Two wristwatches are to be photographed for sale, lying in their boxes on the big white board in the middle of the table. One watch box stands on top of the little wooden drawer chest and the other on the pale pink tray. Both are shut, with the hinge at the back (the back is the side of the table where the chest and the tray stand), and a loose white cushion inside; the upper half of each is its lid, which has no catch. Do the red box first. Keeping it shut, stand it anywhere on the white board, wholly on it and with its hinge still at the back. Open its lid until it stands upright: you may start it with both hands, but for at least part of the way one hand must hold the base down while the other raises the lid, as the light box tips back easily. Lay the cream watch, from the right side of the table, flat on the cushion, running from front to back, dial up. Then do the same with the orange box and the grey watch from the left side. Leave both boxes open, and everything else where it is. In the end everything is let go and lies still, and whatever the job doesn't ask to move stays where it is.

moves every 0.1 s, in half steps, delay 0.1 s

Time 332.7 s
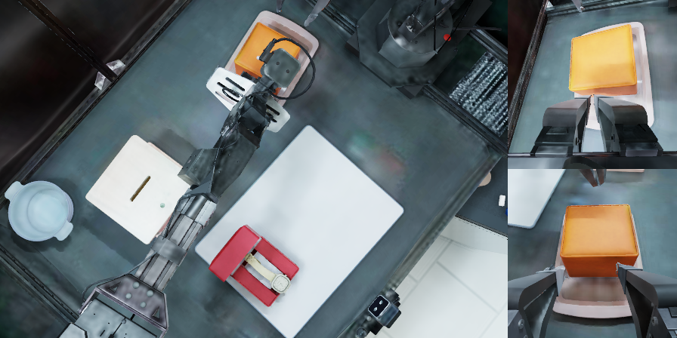C585 R514686339461556427587496450048 L494686310509572569418467546002

R502498512 L501514504
R499498506 L500512500
R499498506 L499514498
R498498507 L499514498
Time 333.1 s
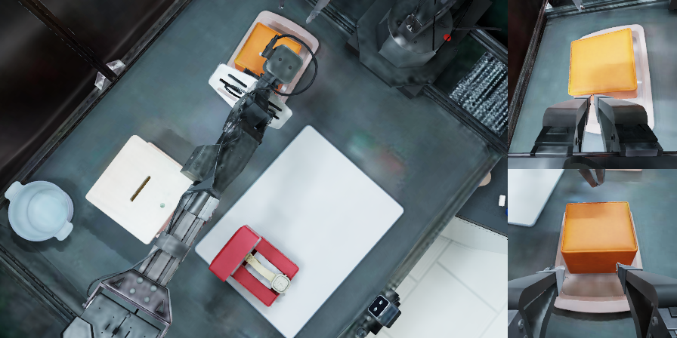C585 R515686341460556427586496449048 L495686311509572569418467546002

R498498507 L500512500
R498498504 L499512498
L498504501
hold
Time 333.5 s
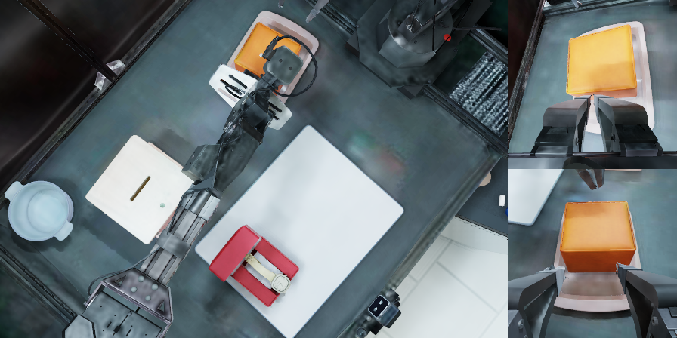C585 R515686341460556428586497449048 L495687311509573568418466547002

hold
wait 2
R500518503 L500518500
R500536500 L498536501
R499562498 L500562503
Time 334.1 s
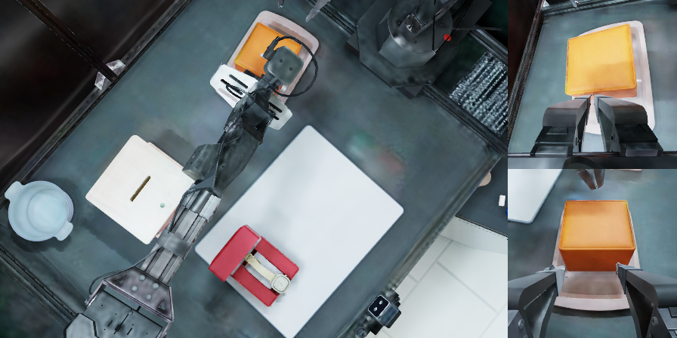C585 R515687342459557428587499450048 L496688312509573568419466547002

R499578493 L498582504
R500576484 L501578507
R498566478 L500568510
R498552476 L502548512
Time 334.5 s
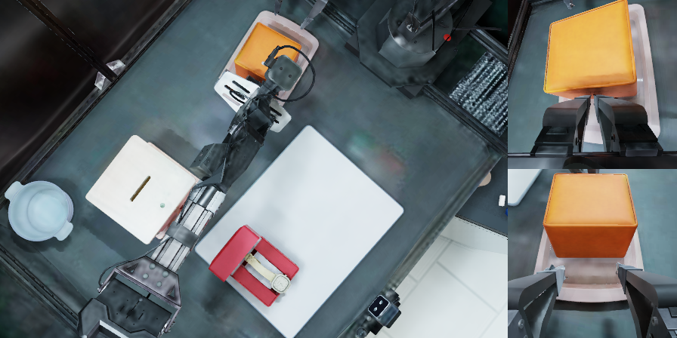C585 R513698343458557429586500449048 L496701312509573568419466548002

R501540473 L503530513
R505526478 L500514510
R507514481 L498506504
R509506482 L498498504
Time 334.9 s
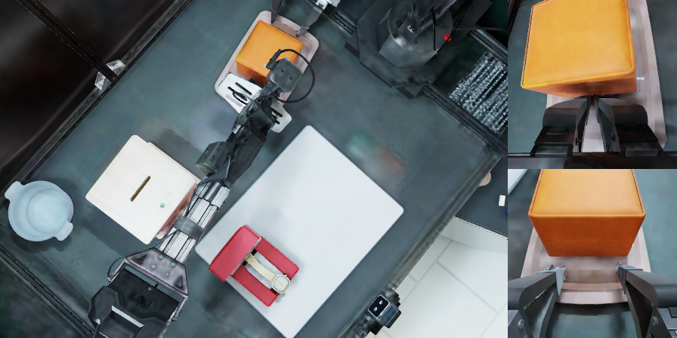C585 R512704342458557429586500449048 L497706314509573567419466548002

R509504482 L495496504
R510504481 L495496504
R509504482 L497498503
R507504489 L497496503
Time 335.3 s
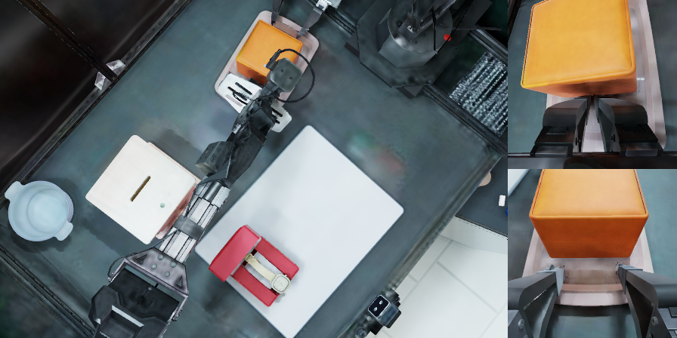C585 R512704341458557429586499449048 L497706314509573568419466548002

R505502493 L497498503
R503502495 L497498503
hold
L497498503
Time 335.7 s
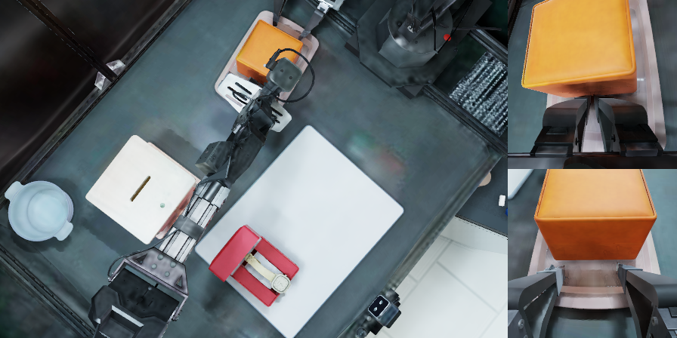C585 R513704340459556428586498449048 L497706314509573568419466547002

hold
hold
hold
L503500497
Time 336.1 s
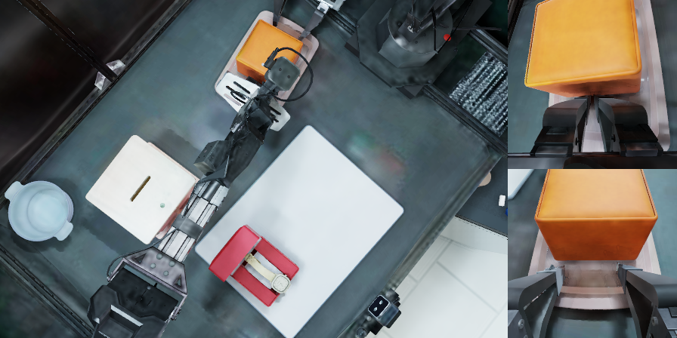C585 R513704340459556428586498449048 L496706314509573568418466547002

L503500497
L503498497
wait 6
R499500498 L504500502
hold
L504498502
hold
R493500488 L509500514
R493500485 L510504515
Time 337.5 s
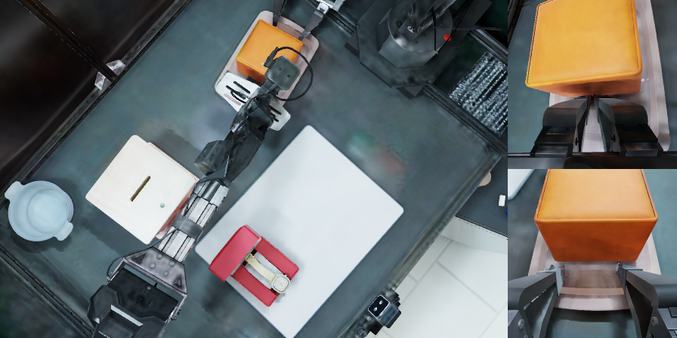C585 R513704339459556428586498449048 L496706315509573568418467547002

R494500487 L509504514
R497500490 L509504508
R495500488 L512504508
R497498487 L516504507
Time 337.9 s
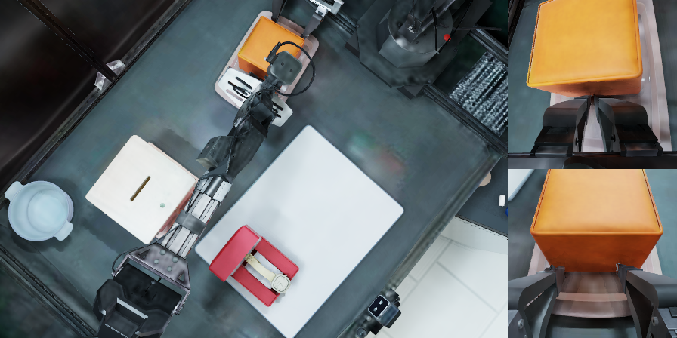C585 R512705338459557429586498449048 L497706316508574567418466546002

R500496484 L518502503
R501494486 L520498499505504496500
R501486486 L522488498505506496500
R500478484 L523480496503504497500
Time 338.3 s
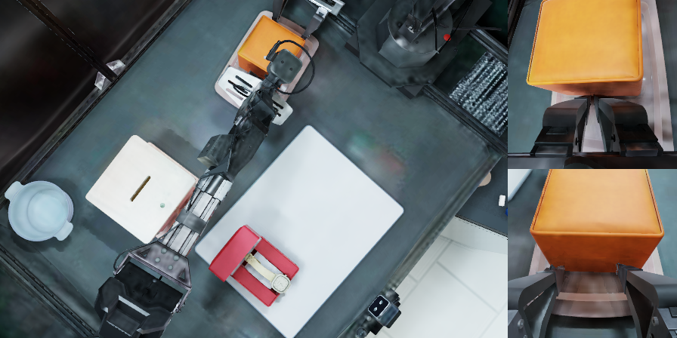C585 R513705338458557429586498448048 L497706317507574567418466546002

R499468483 L523462496
R498458478 L527444501503504497500
R498454478 L529428504506506498500
R496452480 L532410510507506496500
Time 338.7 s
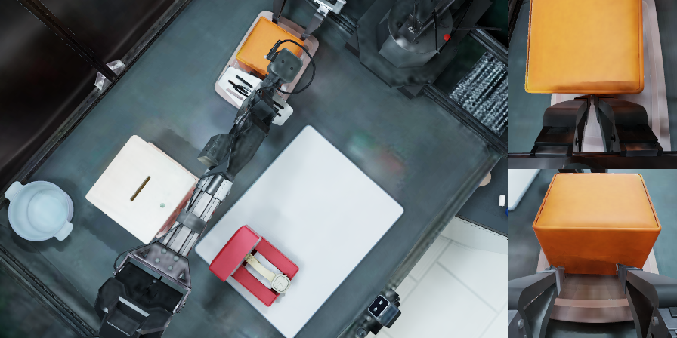C585 R512700337458557430585498447048 L497705316506575566418467546002

R495456478 L533410512509506495500
R495462478 L533410514511504494500
R495474478498494504500 L531422516512504493500
R496484477498494504500 L533432514515506493500
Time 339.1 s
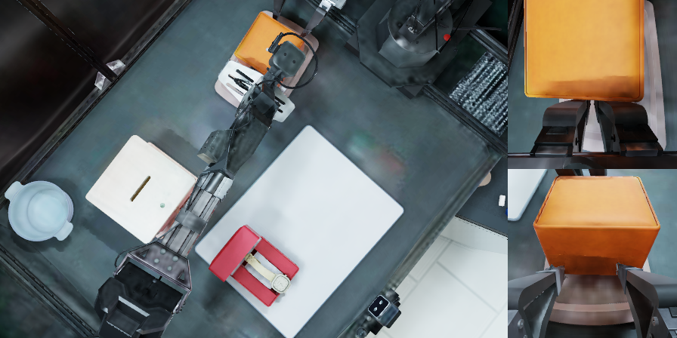C585 R512695337457558431584498446048 L497700316505577563418467547002

R496490477497494503500 L534440513515506493500
R495490478497494503500 L533440514515506493500
R496490480497494503500 L536442512515508493500
R496490480496494501500 L534442513515506493500
R496492477496494501500 L534442513515506493500
R498492478496494501500 L536442512514508491500
R496492477496494501500 L536440512515508493500
R495492478496494501500 L534442513515506493500
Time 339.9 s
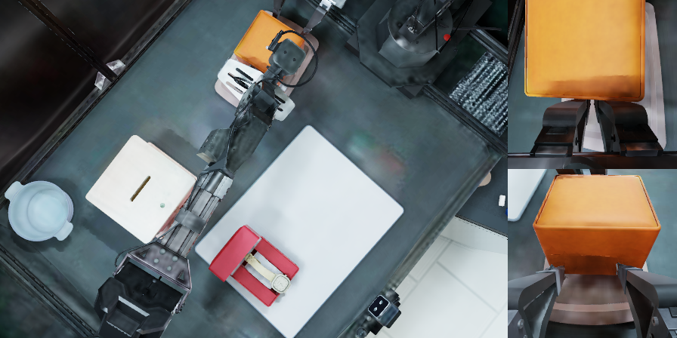C585 R512694337457558431584499446048 L496699316505577563418467547002

R496490477496494501500 L534440513515506493500
R495492478497494503500 L534442513515506493500
R498492478496494501500 L536442512515506493500
R495492478496494501500 L534442513515506493500
R496492477496494501500 L534444513515506493500
R496492477496494501500 L534442513515506493500
R501486455496496501500 L536436491511508494500
R505480434 L540430470507508496500
R506476410494498502500 L541424446503506500500
R510472396494500502500 L540424433500506500500
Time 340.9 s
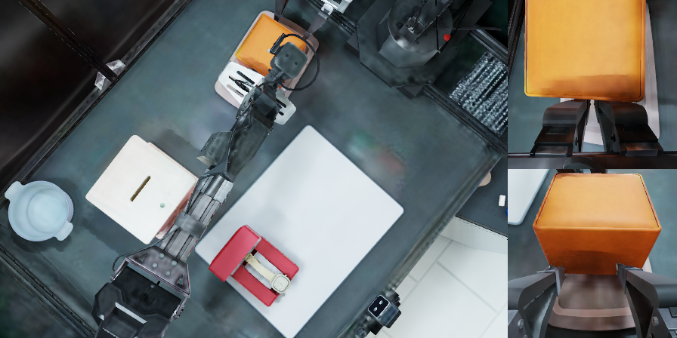C585 R513693333456559432584500445048 L497698313504579562419466548002

R509472401494502502500 L539430434500506500500
R513472403493502504500 L540432433502506499500
R516472403491502502500 L538436430500504497500
R511476426491500502500 L535446448503504497500
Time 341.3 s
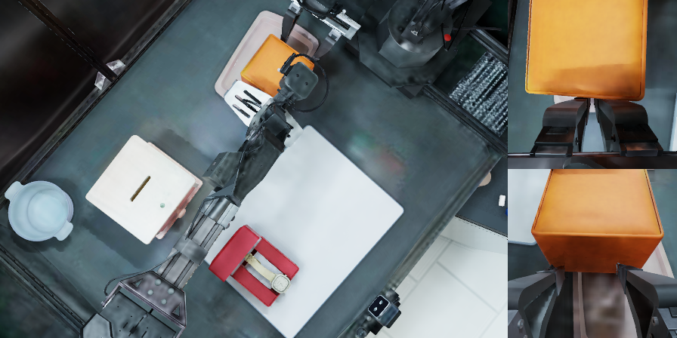C585 R516691320454560434582500443048 L499692300501583556421466551002

R513480432493500504500 L533454452502504499500
R517482429493502504500 L532460450500504500500
R520484427494502502500 L536466447500506500500
R519486429494502502500 L536472452502506499500
